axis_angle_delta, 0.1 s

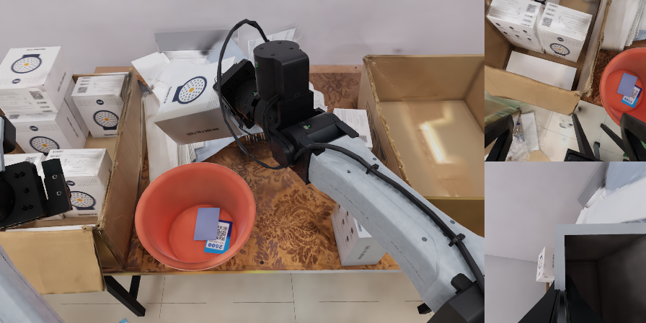R 450 81 351, 81 52 -26, 1 -46 -89, 5. L 211 342 339, 48 17 -86, 34 -94 0, 98. Camera -9 51 720, 60 -1 -80, -1 -100 0

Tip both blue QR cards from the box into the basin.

right position: -0.6 -3.3 -3.2; rotation: -0.94 0.33 0.10 17.7; gripper: 0.0
left position: 0.0 0.0 0.0
